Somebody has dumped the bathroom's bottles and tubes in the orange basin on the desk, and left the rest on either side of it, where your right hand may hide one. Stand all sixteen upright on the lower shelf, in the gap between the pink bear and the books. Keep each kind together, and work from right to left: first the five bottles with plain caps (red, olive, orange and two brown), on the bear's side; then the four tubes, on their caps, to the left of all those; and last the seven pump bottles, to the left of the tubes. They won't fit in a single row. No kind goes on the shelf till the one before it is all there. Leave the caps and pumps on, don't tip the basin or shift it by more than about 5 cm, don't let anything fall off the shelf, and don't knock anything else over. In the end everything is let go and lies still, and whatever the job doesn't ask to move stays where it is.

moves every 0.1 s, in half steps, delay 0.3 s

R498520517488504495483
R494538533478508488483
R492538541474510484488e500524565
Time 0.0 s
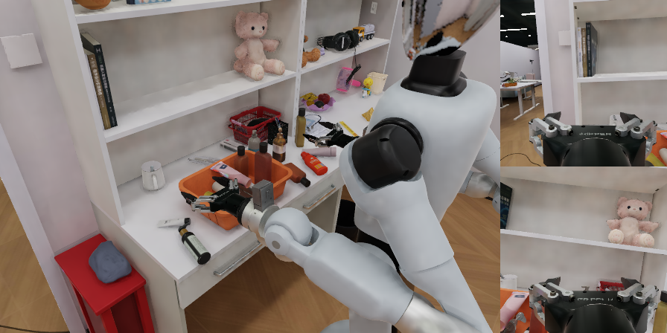C533 R555645545427495569569488572102e679647435 L463632433428505569569503572102e588644326

R492538544471512484500e498528579
R486536539474508481500
R488534537474510481500
R493530540475512483500
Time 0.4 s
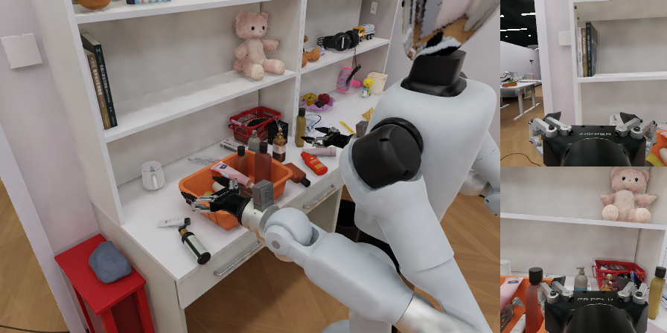C533 R555656553434518573573494568086e676652442 L463632433428505569569503572102e588644326

R495528538475512483500e502508643
R500528538474512481500e554456728
R506534535473508473500e553424751
R512534535472510472500e517418719
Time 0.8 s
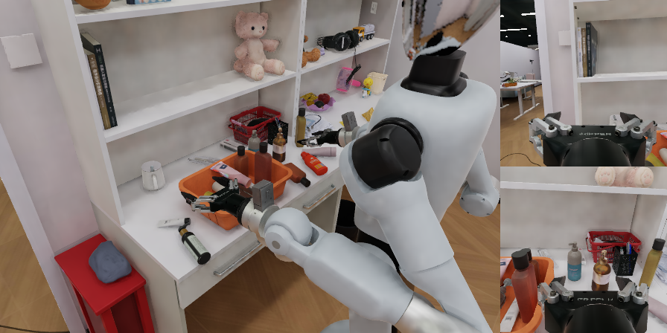C533 R554665560444541572579500562086e671656461 L463632433428505569569503572102e588644326

R516532539472510472500e493422680
R519524542473510476500e480430641
R522518544474510479500
R524518539472510480500
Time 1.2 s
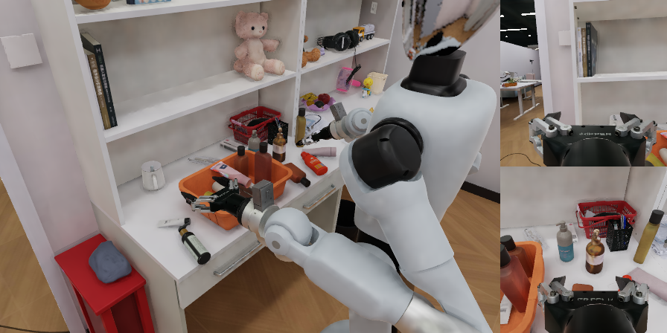C533 R556673565457565563583500556086e676646497 L463632433428505569569503572102e588644326

R526516540474512481500e475438580
R530516538472512483500e481432575
R534516539471512482500
R536516538471512482500
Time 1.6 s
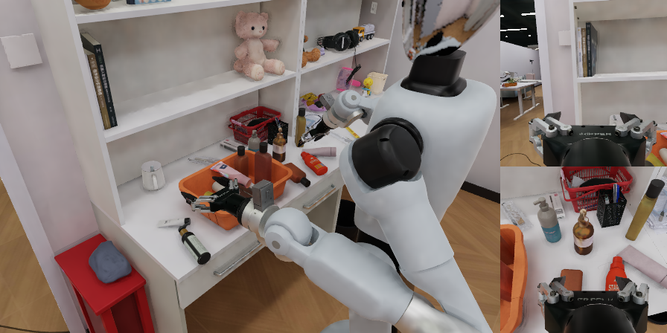C533 R561679570472583548586500551086e671634518 L463632433428505569569503572102e588644326

R533514535472512483500e483422557
R525506529485508489500e493434540
R524504527488506492500
R520510513481506491500
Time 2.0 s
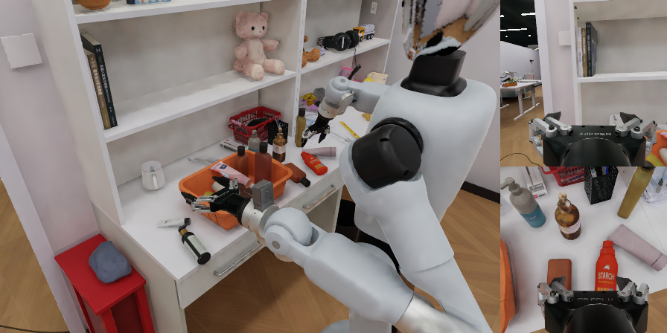C533 R567683574485595529589500545086e667622529 L463632433428505569569503572102e588644326

R522506523485508489500
R521504522490506491500
R519504515490504493500e493436523
R516502515491504495500e491434522
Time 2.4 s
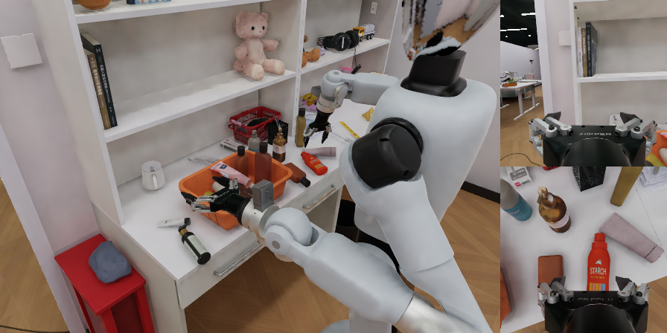C533 R571684577492598519591499541086e665611536 L463632433428505569569503572102e588644326

R518502516491504495500
R516504515490504493500
R516500515494504495500
R509496514
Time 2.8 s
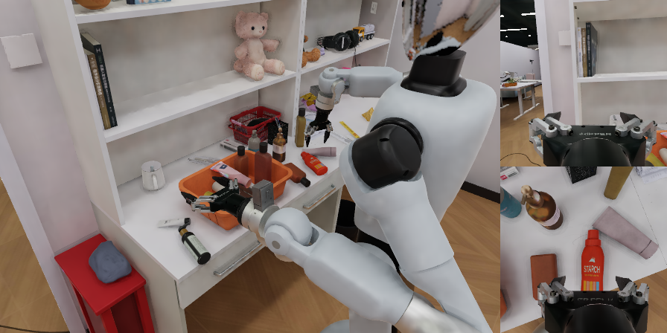C533 R573686578496599511592500539086e663599540 L463632433428505569569503572102e588644326

hold
hold
hold
hold
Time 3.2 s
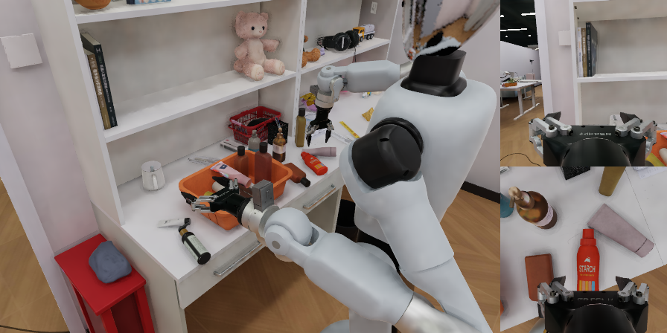C533 R575686580498600509593498538086e661593542 L463632433428505569569503572102e588644326

R497530500
R497560500
R500566494
R501566496
R499570501
R503568500
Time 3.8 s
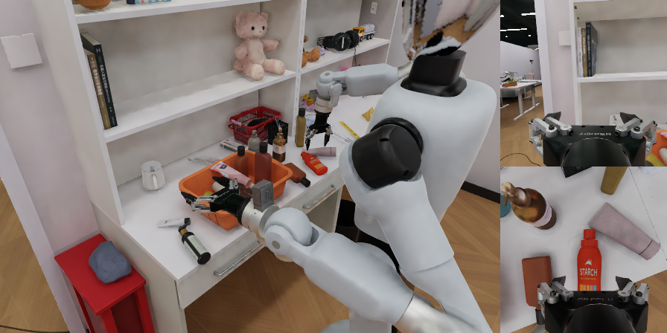C533 R575694580498600509593499538086e659595543 L463632433428505569569503572102e588644326

R503556503
R500544503
R501538501
R500532500
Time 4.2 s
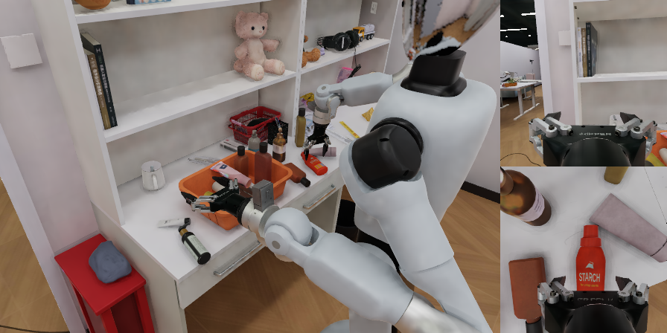C533 R574706581498600509593499538086e656598543 L463632433428505569569503572102e588644326

R501530501e486496506
R500520500501500499460e489492506
R501506501501500499460
R497498500500498500460
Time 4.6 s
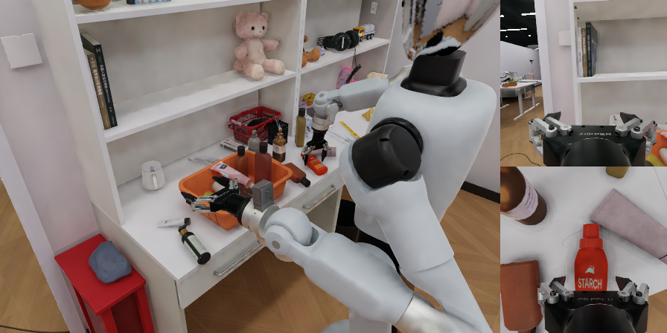C533 R574713581498600508593499538086e654600544 L463632433428505569569503572102e588644326

R499500499500498500477
R499500501503500500477
R499500501503500500477
R500488497
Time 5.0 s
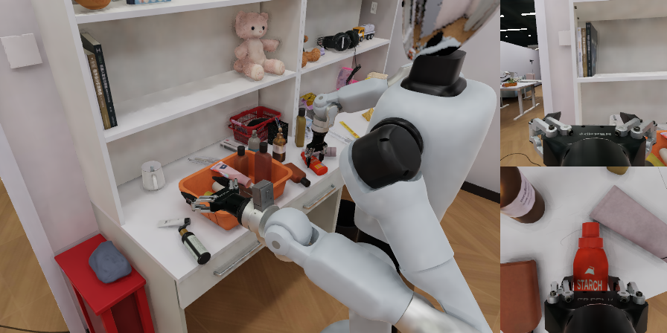C533 R574713581499600508592498538057e653599544 L463632433428505569569503572102e588644326

R500478497
R499454501
R497438503
R494418503
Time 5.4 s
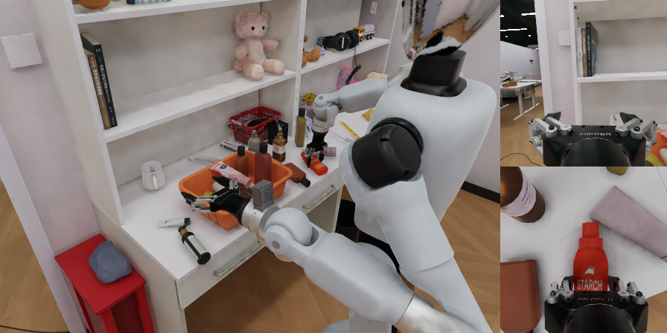C533 R575712581499600509592497538057e654598544 L463632433428505569569503572102e588644326

R494408500
R493438502
R494476503
hold
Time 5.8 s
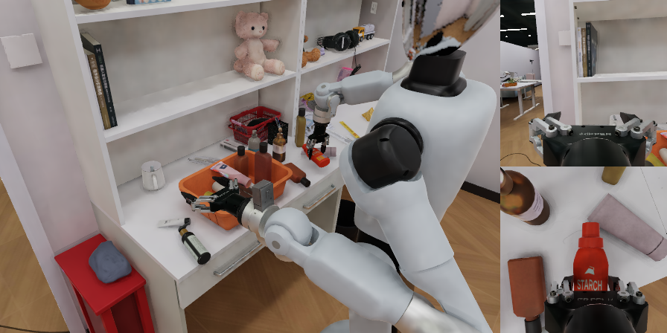C533 R575697580500600509593497538057e657595544 L463632433428505569569503572102e588644326

hold
hold
R482480502509498505490 L508512527500512500500
R462460503516496512490 L517524553500522500500
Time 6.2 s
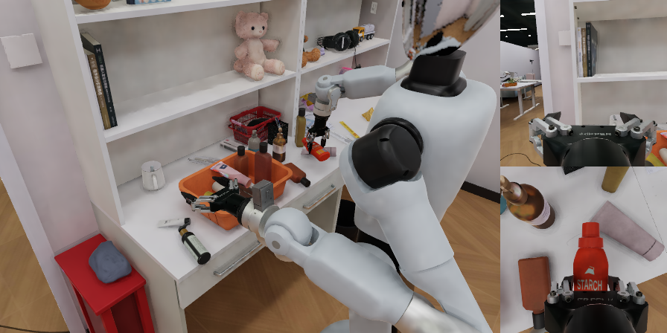C533 R574695581499600509592498538057e658593543 L463632433428505569569503572102e586644325

R459458498513496512490 L512526546499518499500e439496466
R459456495515494511490 L514526548499520499500e433496466
R455450499520494513490 L520530559497526500500
R449446497522494515490 L517534559499524499500
R449444494519494515490 L517534559499524499500
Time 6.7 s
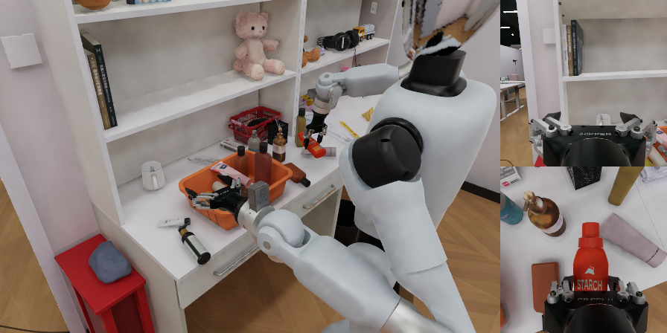C533 R568688581492598520592499540057e660592542 L466635443439506579579503561102e577645322

R449442494521492516490 L520534561499526499500
R450444498522494515490 L515532557499524499500
R452446494520494513490 L517532559499526499500
R447444493521494516490 L520532561499526499500
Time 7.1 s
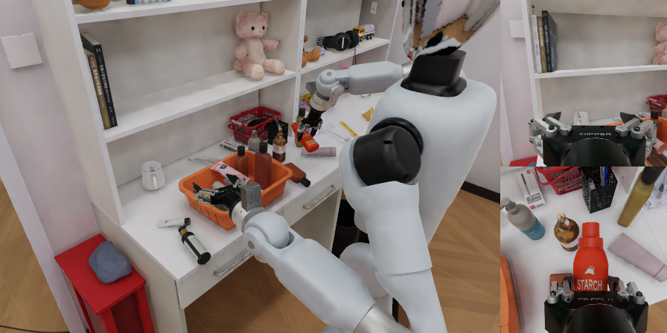C533 R558676582481592534590502544057e661592542 L471641456455506589589503545102e564648321

R447444493519494515490 L517532556499524499500
R450446492519492515490 L520532556499524499500
R447442495523492516490 L517534559497526500500
R451446491519494515490 L517532556499524499500
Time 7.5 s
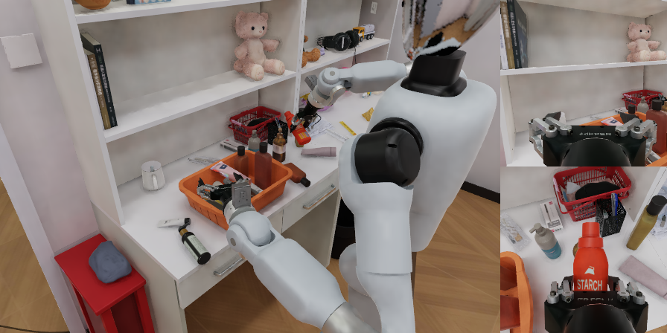C533 R549666581471584546588504547057e662591542 L475647468472507596596503528102e551651324

R450446490519494515490 L515532555499524499500
R447440495523494516490 L523534558497526497500
R451444491519492515490 L515532555496524499500
R451446491519492515490 L518532554496524499500
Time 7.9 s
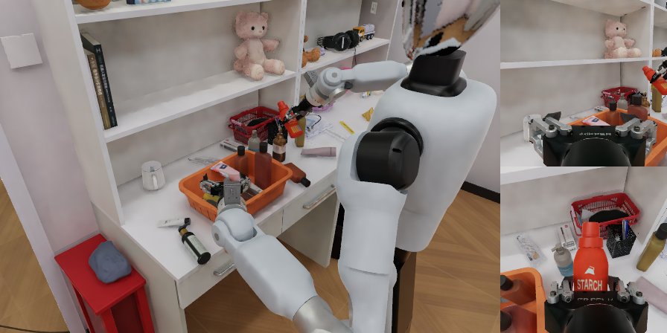C533 R539655581461572557586505551057e660591543 L480652480490508599599503510102e538654330

R450440495522494517490 L518532557497526500500
R451448491519494515490 L517532553497524500500
R453452489518494513490e479518505 L515534555496524499500
R450446492522494515490e478522507 L521534557497526497500
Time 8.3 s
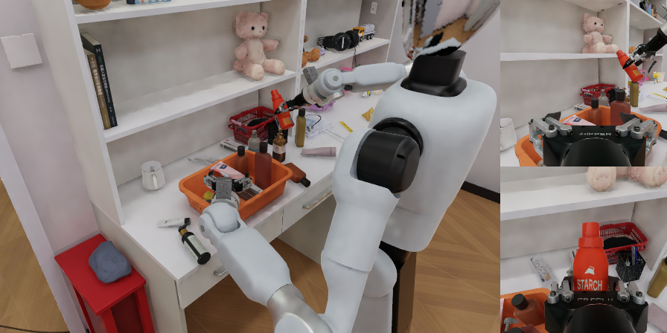C533 R530643581451558565583506556057e657592544 L485658492509510599600503490102e526656340

R453450492519494515490 L518528554497524497500
R454452491519494515490 L518532554496522499500
R452446494521494516490 L520530559496524499500
R454452494518494513490 L519530553496524499500
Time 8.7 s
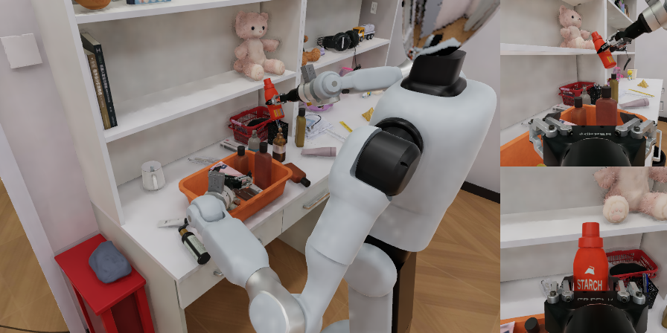C533 R520633580444543571580506560057e653595545 L490663503527511596596501472102e516657354

R455452499518494513490 L516530550494522500500
R450446501521494516490 L519532550494522500500
R452450499519494515490 L519526547496522499500
R450454501519494515490e468522503 L512524538496518499500
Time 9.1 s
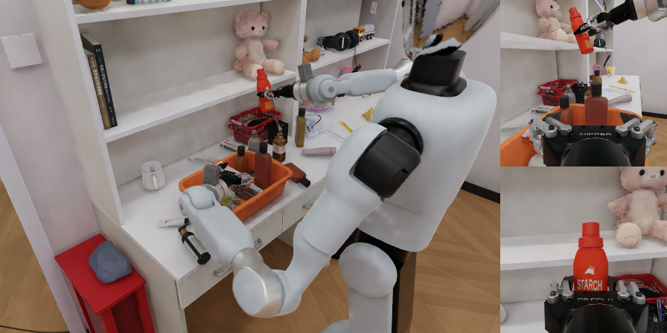C533 R511622580437526573577505564057e648597546 L494668514543514589590501456102e508656369

R448450507521496516490e465524503 L509520532496514499500
R448454507519496515490 L511518529496512499500
R445460515516496512490 L510516525496510499500
R442464525515496511490 L507514520497508500500
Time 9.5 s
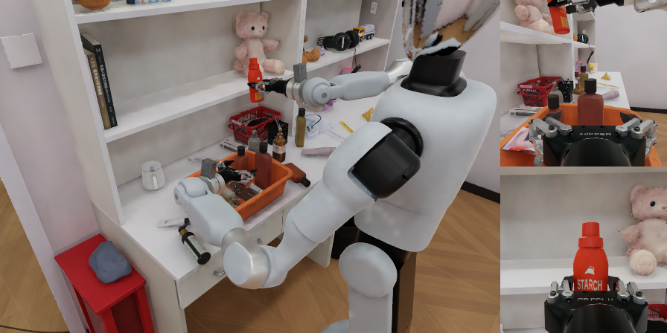C533 R501611580433508573574503567057e641599547 L498671522556516582583499444102e503653383

R442462531515498511490 L506512517497508500500
R447478541507500507490 L505508510
R447492549e456518498 L499504504e484488499
R447494558e456520498 Le483488489
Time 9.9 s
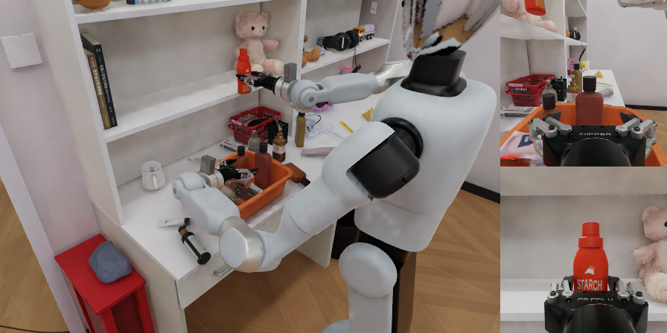C533 R490603584430494572572501570057e633602548 L501674526561517577579498438102e501651390

R468496538 L499504499
R469500537
R455498543
R447494555
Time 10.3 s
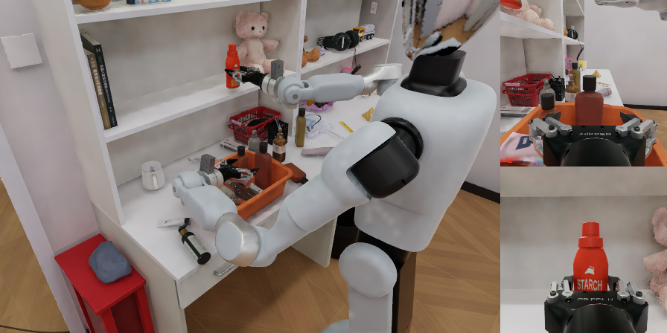C533 R481602593431493572572502570057e624604548 L501674527562517577578498438102e499649392

R468490538
R469492537 Le488492492
R455494543 Le488490492
R447494555e444514487
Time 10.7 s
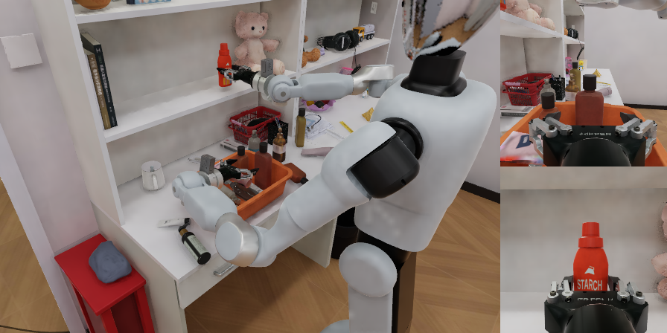C533 R473603601431494572572501570057e616604547 L501674527562517577578498438102e499649391

R471494538e466514490
R471504538
R459510542
R462502539
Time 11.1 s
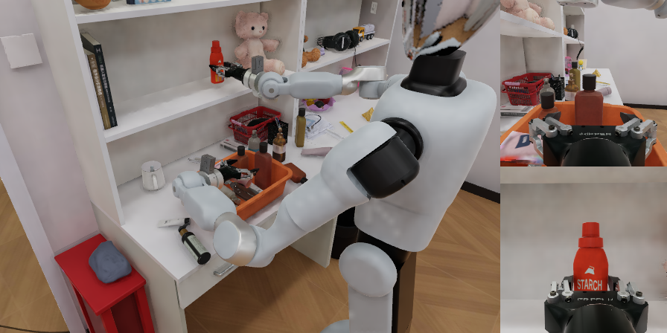C533 R465602609430493572572502570057e608605545 L501674527562517577578498438102e498648391

R472500537
R473502532
R478502524
R482502519 Le490492493
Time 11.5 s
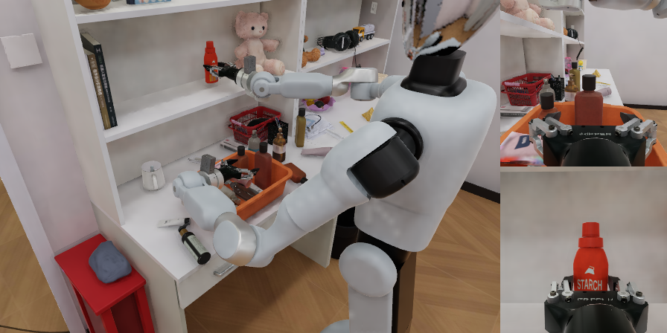C533 R457604616430494571571501570057e600606543 L501674527562517577578498438102e497648391

R482502516 Le490492493
R485502513
R490498508
R493498505
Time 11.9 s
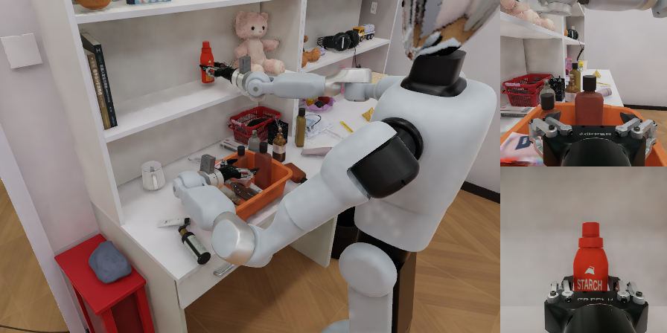C533 R454606620430494572572502570057e595606541 L501674527562517577578498438102e496647390

R492502503
R492504503e490512493
R494508503
R499514501
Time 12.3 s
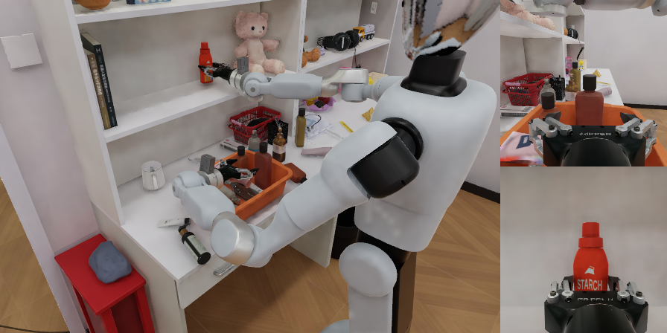C533 R452607621431493572572502570057e592606540 L501674527562517577578498438102e496647390

R499508499
R497502497
R497502497
R497502497
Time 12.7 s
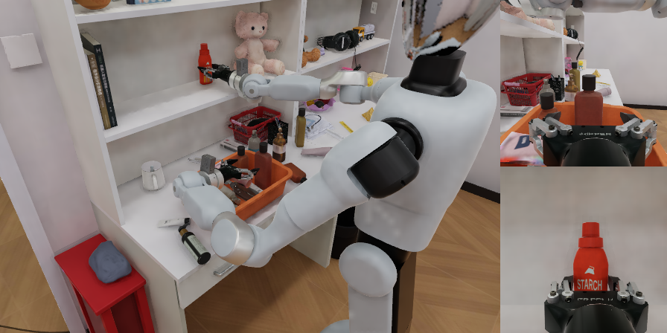C533 R452608622431493572572502570057e591607539 L501674527562517577578498438102e496647392

R499502499
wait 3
L517504523500502500500
L532510548500506500500
L536510549500506500500
L533514544
L535518545
L543512545
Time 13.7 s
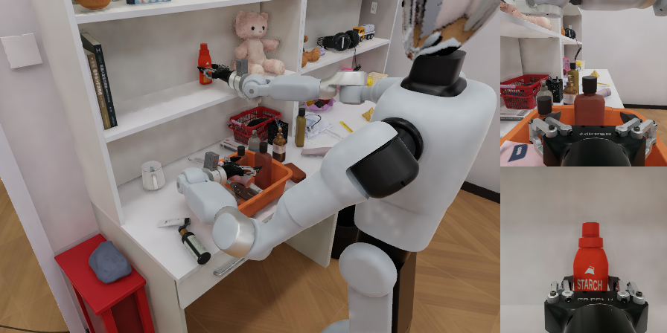C533 R452608622431493572572502570057e591608539 L506674534564517575576498435102e497646397

L534510537
L523510529e501490525
L521510525e498488523
L518510519
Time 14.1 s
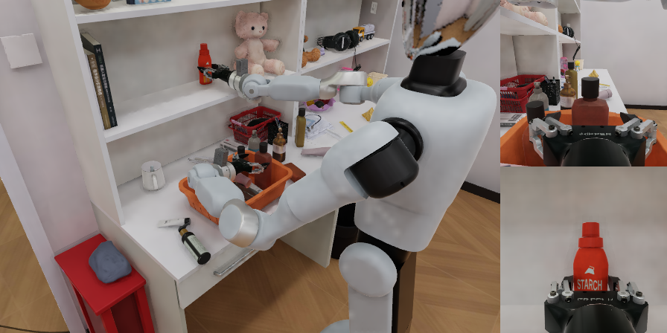C533 R452608622431493572572502570057e591608539 L513677542564517575576498436102e500646404

L519508518
L512506511499502499460
L504504504499502499460
L499502501500500500460
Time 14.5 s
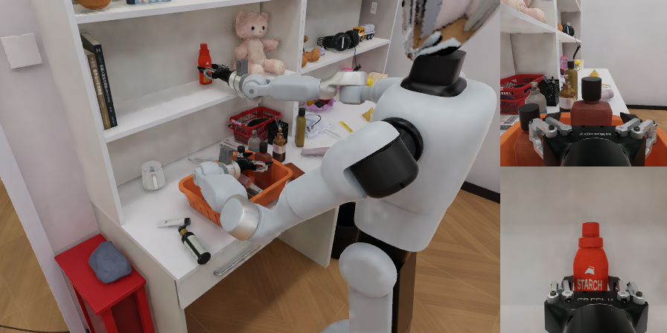C533 R452608622431493572572502570057e591608539 L516678547564517575577498436102e500645407

L501502501500500500473
L501502501500500500477
L501502501500500500477
L501502501500500500477
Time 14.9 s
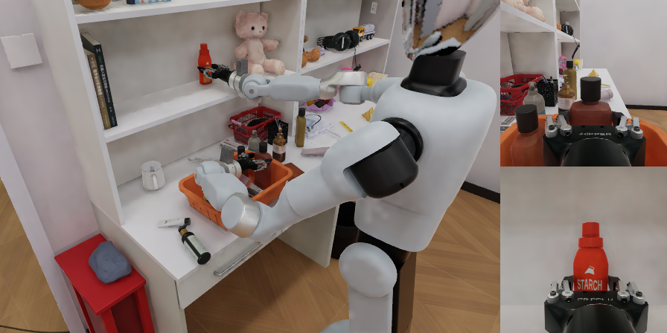C533 R452608622431493572572502570057e591608539 L517678547564517575576498435070e501645409

L501490499
L498478496
L495454493
L493430496
L494404497e468480476
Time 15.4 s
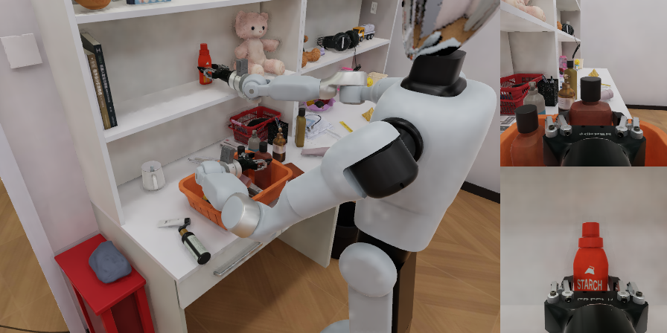C533 R452608622431493572572502570057e591608539 L517678547564518574576497435070e500645408

L496390496e465476476
L500426497
L506464500
L503488500
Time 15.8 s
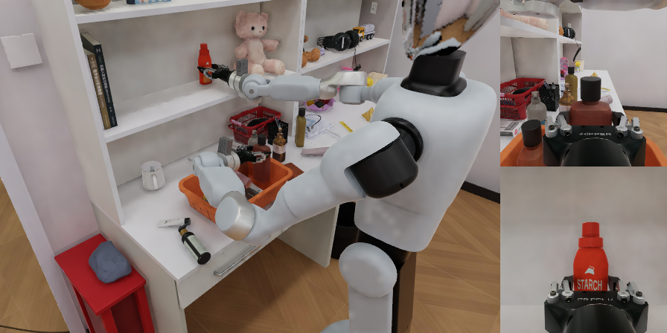C533 R452608622431493572572502570057e591608539 L514665545564519575577496436070e496643404

L503490500
L503488500
L503488500
L500490500
L499494501
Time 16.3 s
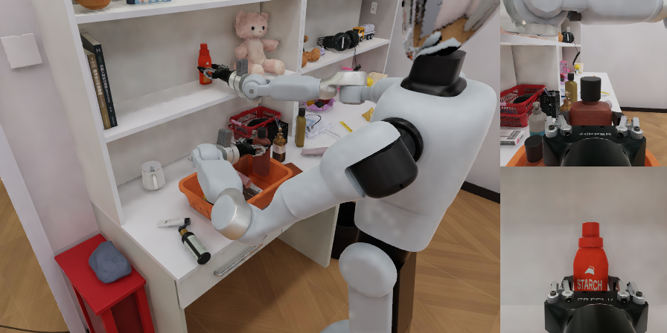C533 R452608622431493572572502570057e591608539 L515661545564518575576497435070e494642403

L499494501
L499496501
hold
hold
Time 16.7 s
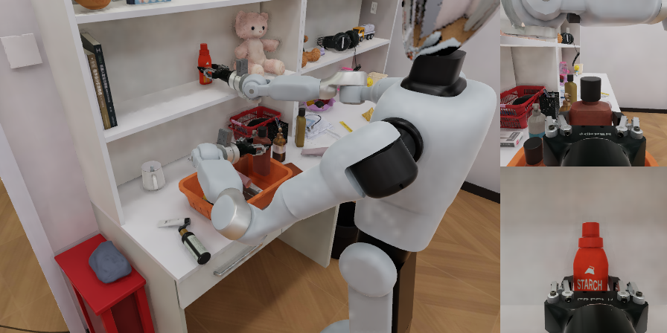C533 R452608622431493572572502570057e591608539 L515660545564518575576498435070e494642403

hold
R500502500500500500526
R500502500500500500526
R500500500500500500522
R502490504500500500506
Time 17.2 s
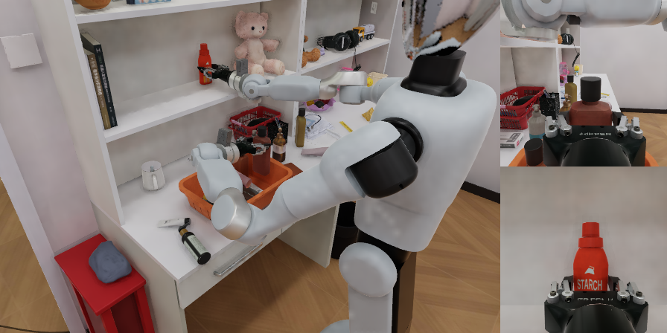C533 R452608622430493572572502570060e591608539 L515660545564518575576498435070e494641403

R502490504
R503492503
R501496501
R522496479
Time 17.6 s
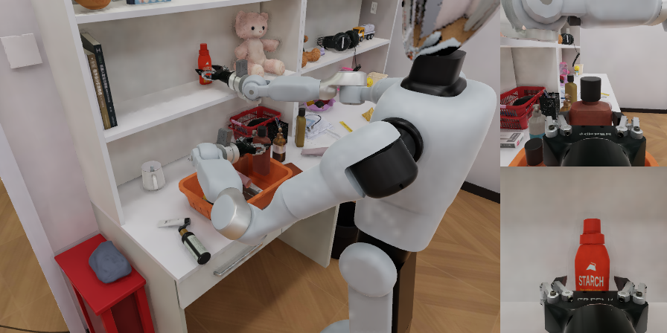C533 R451609621430494571571501570082e592608539 L515660545564518575576498435070e494641403

R543494458
R531500463
R528500458
R540498450
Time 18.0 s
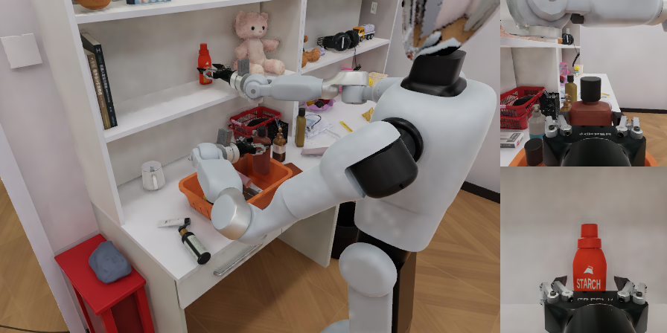C533 R456608619431493572572502569082e596608541 L515660545564518575576498435070e494641403

R548500444
R528500458e540518504
R529500456e540520501 Le490492496
R543500453 Le488490495
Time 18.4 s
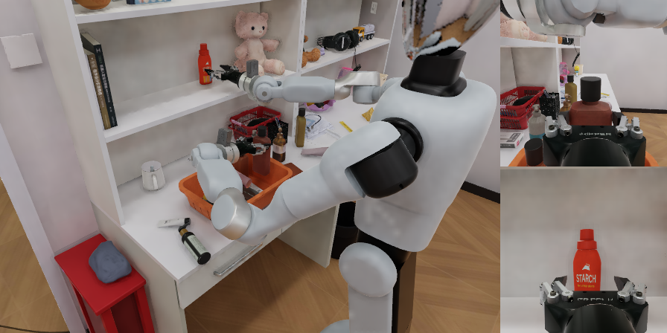C533 R464607611431493572572502569082e607610544 L515660545564518575576498435070e494641403

R551498444 L497504497
R533498457
R533498457
R543498453
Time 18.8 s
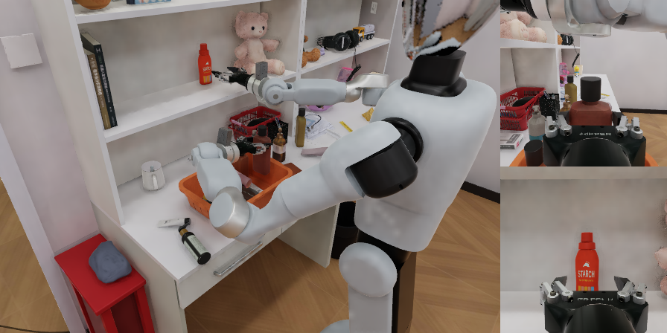C533 R472607602431493572572502569082e616612545 L515660545564517575576498435070e493640403

R550498442
R532498456e534516496
R535502462e535518494
R551508459500502500500
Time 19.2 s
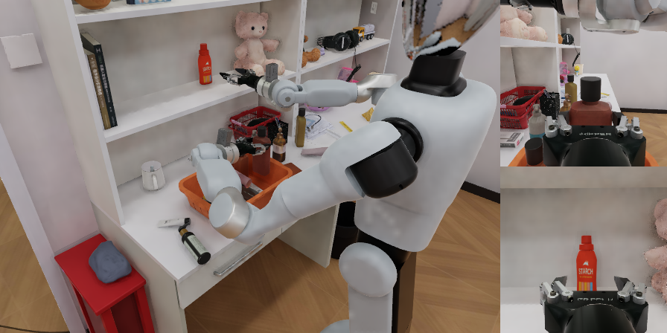C533 R481606594431493572572502569082e624612545 L515660545564518575576498435070e493640403

R559510453
R534506466 Le491490498
R538520486496504499483 Le490490496
R552534496496510499483
